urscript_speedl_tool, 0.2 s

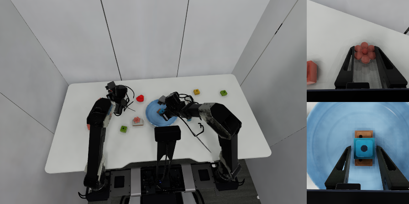R 49 848 501, -48 78 41, 66 1 75, 45. L -289 855 678, -51 34 79, 84 -1 55, 37. Camera 878, -1 83 56, 100 1 0

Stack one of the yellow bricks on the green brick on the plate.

speedl(in_tool([0.022, 0.011, -0.094, -0.03, -0.01, 0.09]), a=5) # right
rq_move(134) # right
speedl(in_tool([0.000, 0.000, 0.000, 0.00, 0.00, 0.00]), a=5) # left
rq_move(196) # left
